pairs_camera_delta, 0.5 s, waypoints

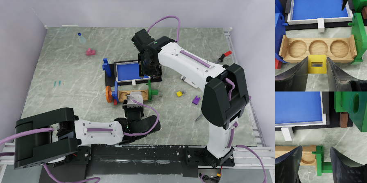R 50 -77 723, -4 7 100, 100 -2 4, 49. L -19 40 701, -5 -77 63, 100 -4 2, 30. Camera 720, 0 -39 -92

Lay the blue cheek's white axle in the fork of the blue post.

R: position x=+3 y=+15 z=+1 rotation rx=-2.3 ry=+1.0 rz=-1.0 grip=+4 | L: grip=-30
